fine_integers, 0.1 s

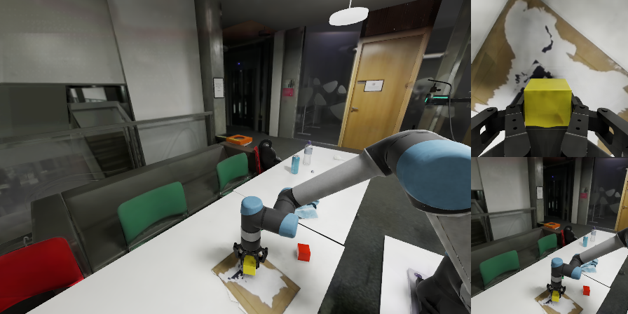R 581 287 57, 0 0 -100, -88 -48 0, 46. Camera 289 706 720, 61 -71 -36, -76 -65 -2
58120,28690,5736,-27001,16034,-61,4645

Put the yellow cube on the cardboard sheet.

57997,28879,5346,-27048,16019,54,643
